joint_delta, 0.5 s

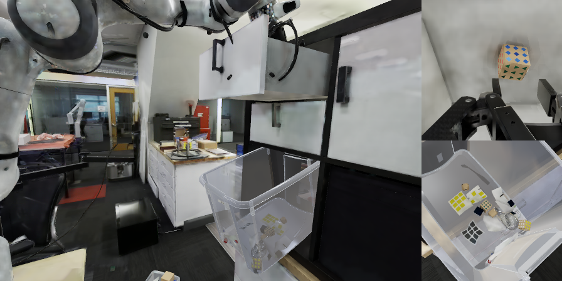R joints -3 18 1 -59 1 110 -2, 752 -29 633, 53 -1 -85, 1 100 0, 44. Camera 235 -459 521, 48 86 -15, 87 -49 2

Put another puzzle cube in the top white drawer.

R505501496502499499502499
